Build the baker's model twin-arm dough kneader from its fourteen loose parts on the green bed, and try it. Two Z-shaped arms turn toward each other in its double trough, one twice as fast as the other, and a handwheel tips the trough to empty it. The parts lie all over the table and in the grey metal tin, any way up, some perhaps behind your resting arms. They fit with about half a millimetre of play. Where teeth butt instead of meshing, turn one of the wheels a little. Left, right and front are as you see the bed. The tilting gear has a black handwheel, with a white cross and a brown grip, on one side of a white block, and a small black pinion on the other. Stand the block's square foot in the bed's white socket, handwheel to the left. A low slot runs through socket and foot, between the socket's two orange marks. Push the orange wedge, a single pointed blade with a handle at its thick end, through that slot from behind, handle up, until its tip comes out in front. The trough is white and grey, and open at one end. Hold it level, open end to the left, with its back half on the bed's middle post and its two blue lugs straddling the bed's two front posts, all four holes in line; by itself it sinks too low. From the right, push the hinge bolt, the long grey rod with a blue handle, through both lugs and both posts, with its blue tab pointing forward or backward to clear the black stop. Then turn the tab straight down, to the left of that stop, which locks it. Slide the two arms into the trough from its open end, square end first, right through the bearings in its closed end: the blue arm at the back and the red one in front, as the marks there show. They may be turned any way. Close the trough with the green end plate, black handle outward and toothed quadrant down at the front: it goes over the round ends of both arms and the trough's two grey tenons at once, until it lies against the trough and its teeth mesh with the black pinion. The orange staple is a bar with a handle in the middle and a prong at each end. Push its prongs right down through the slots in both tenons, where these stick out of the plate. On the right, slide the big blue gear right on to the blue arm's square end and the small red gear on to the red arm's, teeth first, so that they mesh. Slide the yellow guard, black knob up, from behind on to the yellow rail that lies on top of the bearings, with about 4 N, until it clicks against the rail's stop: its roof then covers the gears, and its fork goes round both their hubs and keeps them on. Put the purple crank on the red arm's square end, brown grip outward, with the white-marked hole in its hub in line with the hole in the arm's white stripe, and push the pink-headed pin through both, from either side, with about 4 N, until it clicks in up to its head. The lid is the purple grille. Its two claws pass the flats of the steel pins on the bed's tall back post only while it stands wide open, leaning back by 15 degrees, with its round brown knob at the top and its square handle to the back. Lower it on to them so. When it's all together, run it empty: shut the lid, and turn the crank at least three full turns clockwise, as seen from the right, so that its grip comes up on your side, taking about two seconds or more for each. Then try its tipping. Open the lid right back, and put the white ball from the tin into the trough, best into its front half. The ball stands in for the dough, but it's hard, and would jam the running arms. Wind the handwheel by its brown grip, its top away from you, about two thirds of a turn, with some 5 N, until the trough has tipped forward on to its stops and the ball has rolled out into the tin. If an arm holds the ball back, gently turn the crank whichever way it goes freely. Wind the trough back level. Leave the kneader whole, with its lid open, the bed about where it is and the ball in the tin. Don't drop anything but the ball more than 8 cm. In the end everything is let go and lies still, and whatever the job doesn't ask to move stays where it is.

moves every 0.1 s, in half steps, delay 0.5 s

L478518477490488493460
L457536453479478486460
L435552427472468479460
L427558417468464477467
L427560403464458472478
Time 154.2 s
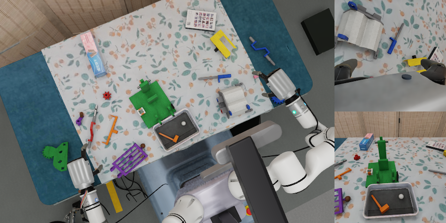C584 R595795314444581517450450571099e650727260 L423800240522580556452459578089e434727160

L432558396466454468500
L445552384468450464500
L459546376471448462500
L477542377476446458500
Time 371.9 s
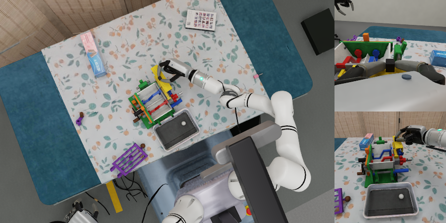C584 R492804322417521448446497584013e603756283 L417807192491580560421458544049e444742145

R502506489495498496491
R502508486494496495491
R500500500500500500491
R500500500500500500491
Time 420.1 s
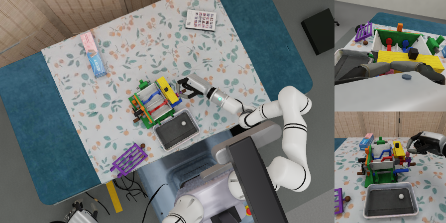C584 R511805305418534453447488584000e610744287 L417807193491579560421458544035e446740142

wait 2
R500504500
R498508501
R497512500
R498512497
R499512498
R499512498
R500514497
R500512497
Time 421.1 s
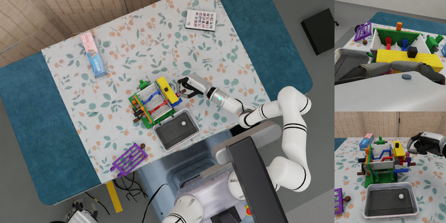C584 R511806306418534453447487584000e610745287 L417807193491579560421458544035e446740142

R502510499
R502512499
R500514497
R500514497
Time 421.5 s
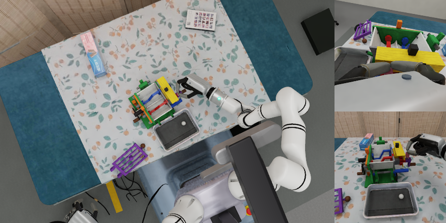C584 R511808306418533453447487584000e609746286 L417807193491579560421458544035e446740142

R500512497
R502514496
R502512496
R502512496
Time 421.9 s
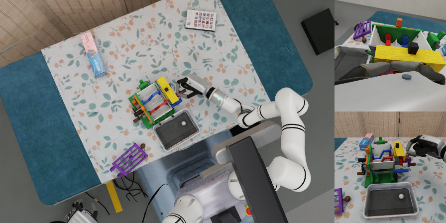C584 R511809306418533453447487584000e609747286 L417807193491579560421458544035e446740142

R500500500500500500500
hold
hold
hold
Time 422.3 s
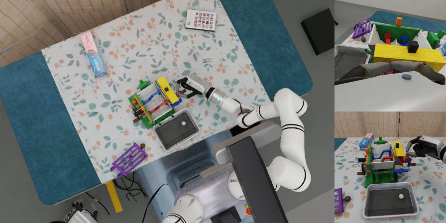C584 R511810306418533453447486584000e609748286 L417807193491579560421458544035e446740142

R504490495499500496500 L506516531490512493490
R504476489498500494500 L511530562481522484490
R528510514498500487532 L516540591473532478500
R553552540498500477532 L518546604468538474500
R571582554500502467522 L523540613461542472500
R567580552502502469506 L528532614455542474500
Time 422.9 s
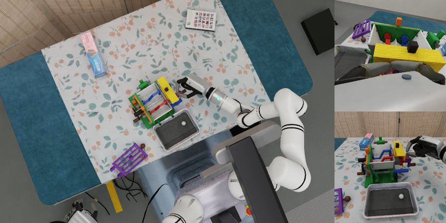C584 R511809306418534453447487584000e609747286 L417808195494581558421461547035e443738146

R538546531500500483500 L528526604453538478500
R513514510501500494500 L530528593451536482500
L527534580452530486500
L527540575453528491500
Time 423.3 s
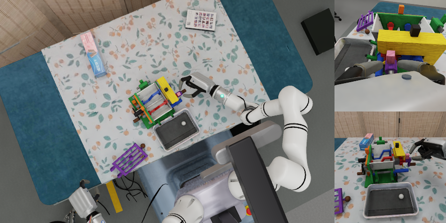C584 R520817311424545453446496584024e611743287 L421817215522590537431487571030e435726162

L531530567452524493500
L537518565454522495500
L542508559455518497500
L544504552456516498500
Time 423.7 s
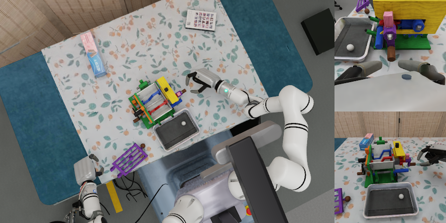C584 R525823315427551453446500584025e611742287 L427823234539592499451522585030e433710186

L558512547454514499500
L566520541451514502500
L586518531450512503500
L595512523449510506500
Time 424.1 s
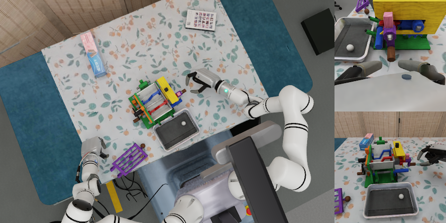C584 R525823315427550454446500584025e611742287 L434828248540583460466553577030e441707210

L598500514452510506500
L596492505456508505500
L558494497475504504500
L524498495492502499500
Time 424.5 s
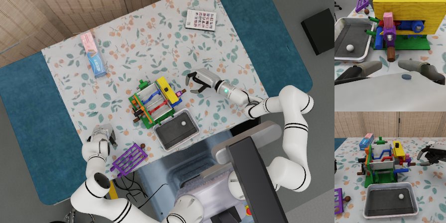C584 R525823315427550454446500584025e611742287 L447831256534565432470576558030e455713227

hold
hold
hold
hold
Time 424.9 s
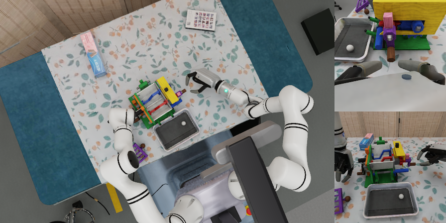C584 R525823315427550454446500584025e611742287 L462830258528549418470586541030e467721238

L503506488
L507512480
L505514476
L500508490
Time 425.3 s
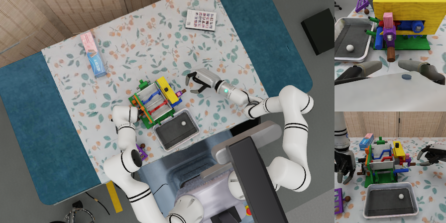C584 R525823315427550454446500584025e611742287 L462830257528549417470586541030e468722238

L500506493
L502506493
L503506488
L503506490
L501506492
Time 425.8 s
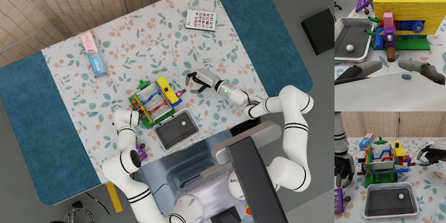C584 R525823315427550454446500584025e611742287 L463832253529548417470587540030e468721238

L501506492
L499504496
hold
L500500503501500502473
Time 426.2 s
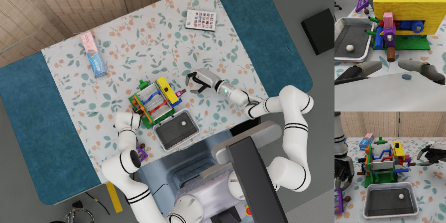C584 R525823315427550454446500584025e611742287 L464833251529548417470587540030e468720238

L498500501501500502473
L498500501501500502494
L498500501498500501493
L500500500500500500493
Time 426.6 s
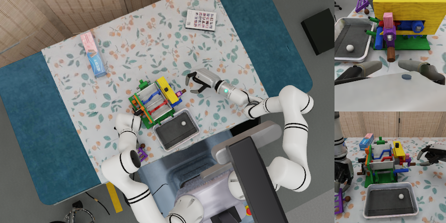C584 R525823315427550454446500584025e611742287 L464834250529548417470587540030e468720238

L504500499
hold
hold
hold
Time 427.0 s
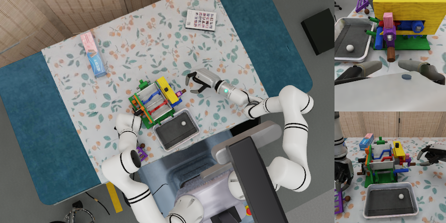C584 R525823315427550454446500584025e611742287 L464834250528549418470586541011e468719238

hold
hold
L494480505
L487460510
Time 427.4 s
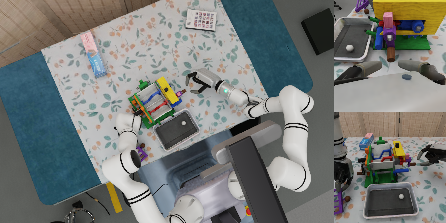C584 R525823315427550454446500584025e611742287 L464834250529549418470586541011e468719238

L486450515
L489450516
L494470509
L499490506
hold
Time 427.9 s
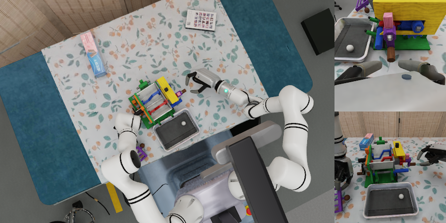C584 R525823315427550454446500584025e611742287 L462829251529549418470586541011e467717238

hold
hold
hold
hold
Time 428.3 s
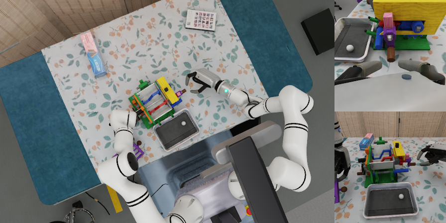C584 R525823315427550454446500584025e611742287 L461824253529549418469586541011e466713237

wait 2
L500458517509494496493
L499416536518488491493
L493382560529480488493
L497372565531478484493
L497372572536474481493
L497378580540470480493
L495390594548464477493
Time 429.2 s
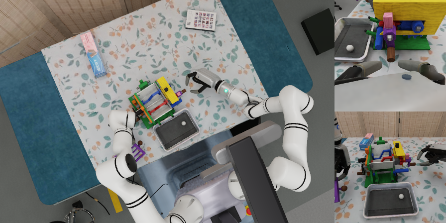C584 R525823315427550454446500584025e611742287 L462816256533553422471585544011e464707233

L495398606552462473493
L493402610556460471493
L494402612557458472493
L494412612557458472493
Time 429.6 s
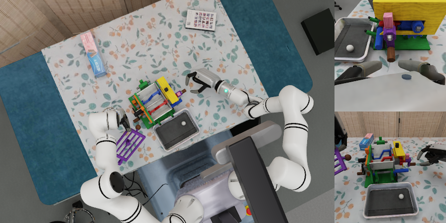C584 R525823315427550454446500584025e611742287 L462792271553564444472576559011e458693222

L493420613558460471493
L493460603552462473493
L492494596548464477493
L499528576537472479493
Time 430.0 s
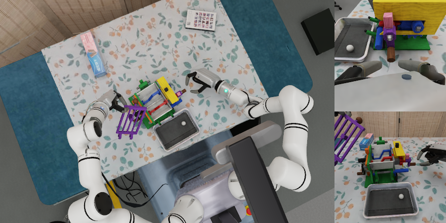C584 R525823315427550454446500584025e611742287 L461772293576564487466556575011e452688212

L495534564532476483493
L494522535518486491493
L497508510506494498493
L497496502
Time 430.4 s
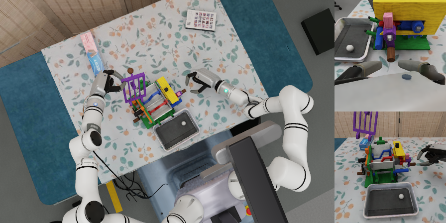C584 R525823315427550454446500584025e611742287 L461763314584546529453534582011e447692209

hold
L496496501
L497496500
L498498501
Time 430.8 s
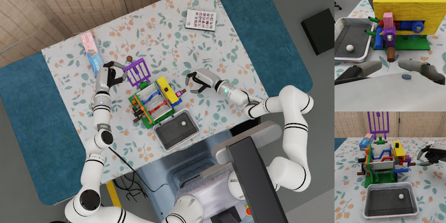C584 R525823315427550454446500584025e611742287 L461767322583534543447527580011e443702212

hold
hold
hold
hold
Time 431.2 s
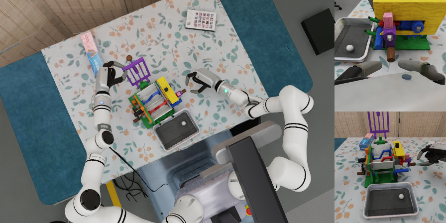C584 R525823315427550454446500584025e611742287 L461767322583535544447526580011e443702212

L502506499
L500512497
L500512497
L500510497
L502512496498498501493
L500510497
L503508498
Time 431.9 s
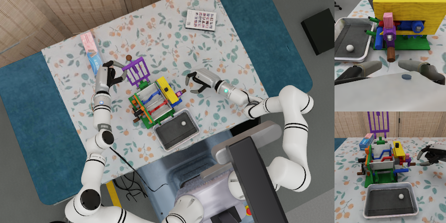C584 R525823315427550454446500584025e611742287 L461768322583535544446526580011e443702212

L502506499
L500510497
L502512496
L502510496
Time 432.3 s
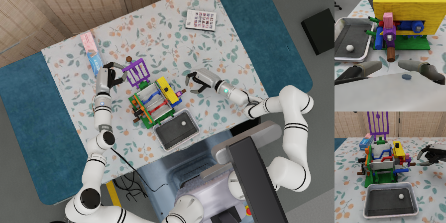C584 R525823315427550454446500584025e611742287 L461770322582535545446527579011e443703213

L502508496
L500508497
L502510499
L503510498
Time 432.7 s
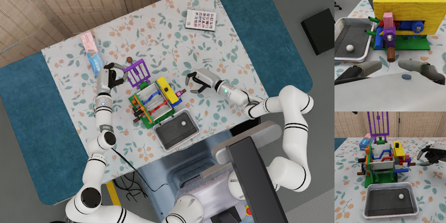C584 R525823315427550454446500584025e611742287 L461771322582535545445527579011e443704213

L503508498
L500508497
L500508497
L502508496
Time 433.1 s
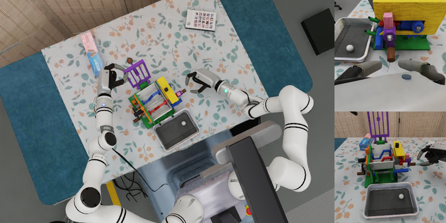C584 R525823315427550454446500584025e611742287 L461773321582535545445527579011e443705213

L503508498
L502506499
L502504499
L500504497
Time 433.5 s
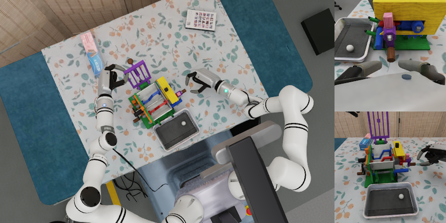C584 R525823315427550454446500584025e611742287 L461774321582535545445527579011e443706213

L500504497
L503504498
L503504498
L502504499
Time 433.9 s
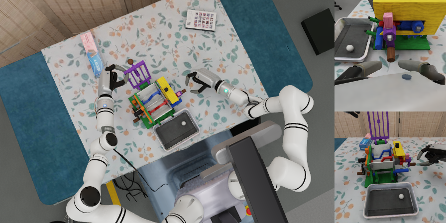C584 R525823315427550454446500584025e611742287 L461774321582535545445526579011e442706213

L502504499
L502504499500502500536
L502502499500502500536
L502502499499500498524
L498494501502498499506
L497494502
L497496502
L497496502
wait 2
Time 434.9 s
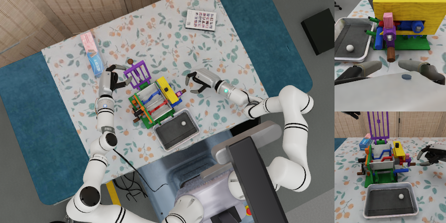C584 R525823315427550454446500584025e611742287 L462775321583535544446527580037e442707213

hold
hold
R498500501494498489500 L486494491
R495498504490498477500 L471488484
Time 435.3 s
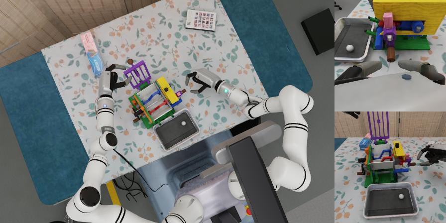C584 R525823315427550454446500584026e610740288 L462775321582535545446527580037e442707212

R495492506488498474500 L462486479
R494492505488498474500 L464486479
R495496504488498471500 L492480519499516508500
R494494505487498472500 L517472560498530514500
R497494502492498486500 L529476566492536513500
R501496504 L525494549486536508500
R504500502 L515502524490522503500
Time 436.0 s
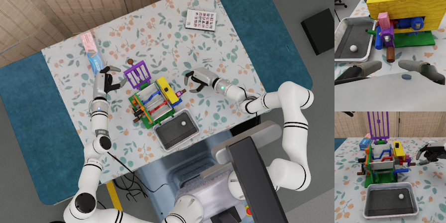C584 R524823315437558448446516583026e605731291 L455772317582535545446527580037e440708210

R501498504 L516504505495508496500
R501498504 L509506498
hold
L506502501
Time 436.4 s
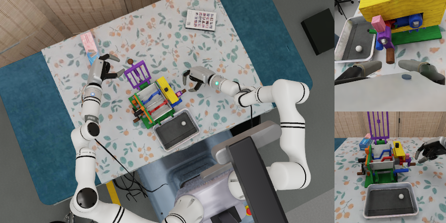C584 R523822315445562444448527581026e598722292 L456767329586545525461525589037e441714214

L504502499
L503502500
hold
hold
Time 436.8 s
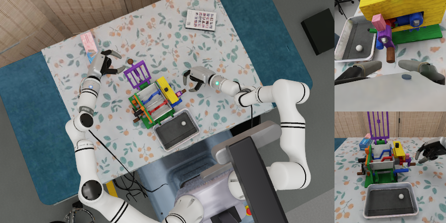C584 R523822316445562444448526581026e598722292 L457768329587544521464527589037e443718218

hold
hold
L511506502
L520510503
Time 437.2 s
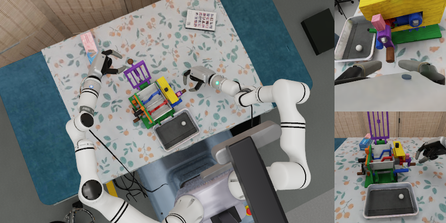C584 R523822316445562444448526581026e598722292 L458768329587545521464527589037e444718218

L521510504
L509504506
L506502505
L511504504
L512506503
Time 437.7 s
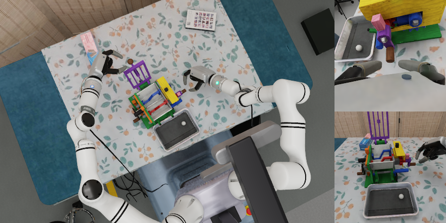C584 R523822316445562444448526581026e598722292 L461769330587545520465528589037e444717219

L512506503
L512506503
L508504504
hold
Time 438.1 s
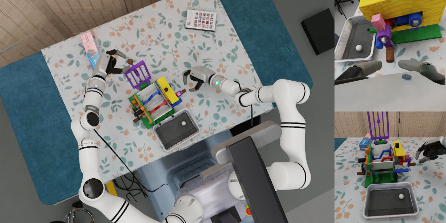C584 R523822316445562444448526581026e598722292 L463770330587545521465528589037e444717219

hold
L498498501500500500467
L498498501500500500467
L500498500500500500487
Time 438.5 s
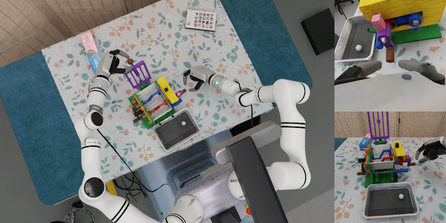C584 R523822316445562444448526581026e598722292 L465771331587545520465528589037e445717220

L500498500500500500489
L500498500500500500489
L500498500500500500489
hold
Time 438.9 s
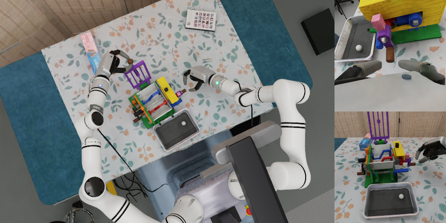C584 R523822316445562444448526581026e598722292 L464771331587545520465528589022e445717220

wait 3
L515490476508500504490
L529480453514500509490
L518486464510500507490
L518490461512500509490
L527490450516498511490
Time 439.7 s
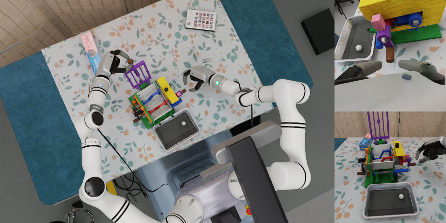C584 R523822316445562444448526581026e598722292 L465771331587545520465528589022e444715219

L518494461510498507490
L519498463510498507490
L529502448514500509490
L521502462509500506490
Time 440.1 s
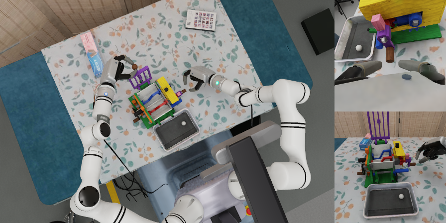C584 R523822316445562444448526581026e598722292 L471768321584548524464517592022e442707213

L519506463512498506490
L528512451514498509490
L523510460511500504490
L521514464511500504490
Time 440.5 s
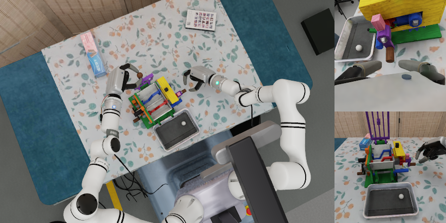C584 R523822316445562444448526581026e598722292 L476768313582550528463508593022e441703209

L528522454514498509490
L523518465511498504490
L520524467511500504490
L526532458514500509490
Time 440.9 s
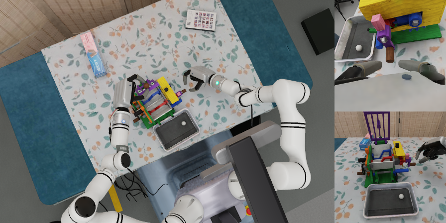C584 R523822316445562444448526581026e598722292 L481770305580551532463500593022e440704207

L521528464508500504490
L519530468511498504490
L522540463516498508490
L522536469510500503490
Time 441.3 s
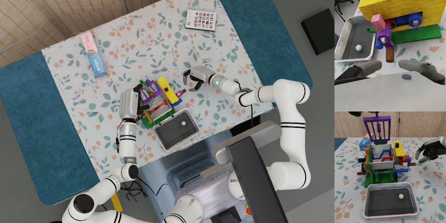C584 R523822316445562444448526581026e598722292 L485773298576553537463489592022e438711207

L518536474511500504490
L520546470514500509490
L518542474508500504490
L511538482508500504490
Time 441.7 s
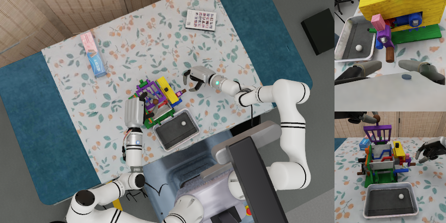C584 R523822316445562444448526581026e598722292 L490781290573554542464479591022e437726207

L511540482512500506490
L514548479509500506490
L507526490505498504490
L505520494505498504490
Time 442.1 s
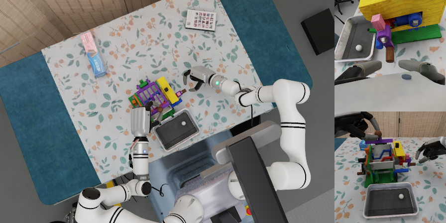C584 R523822316445562444448526581026e598722292 L493788285571554545465472589022e438739206

L504522495505500504490
L504526492505500504490
L502520496
L502518496504500502490
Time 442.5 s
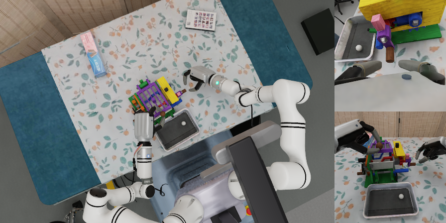C584 R523822316445562444448526581026e598722292 L495795282569553549466464587022e441750204

L502516496
L502516496504500502490
L502514496
L500510497
